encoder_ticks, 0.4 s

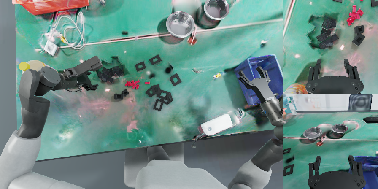R joints -7 19 29 -124 13 49 38, 466 -325 217, 92 26 -30, 27 -96 -1, 72. L joints -29 74 22 -103 -8 51 -77, 414 349 151, 26 -25 -93, -83 -55 -8, 59. Camera 258 118 857, 14 1 -99, 5 -100 0
1963,2266,2383,639,2193,2604,2479,72,1716,2890,2294,873,1954,2628,1169,59

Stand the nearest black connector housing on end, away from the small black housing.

1963,2266,2383,639,2193,2604,2479,72,1125,2808,3024,839,2004,2685,1142,51
